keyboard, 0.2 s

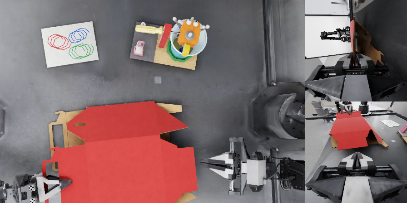R 198 809 -122, -93 38 2, 3 0 100, 0. L -168 778 -165, 98 18 11, -18 98 0, 2. Camera 867, 7 100 6, 100 -7 0

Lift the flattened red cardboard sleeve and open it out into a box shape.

L> d1 s5 x2
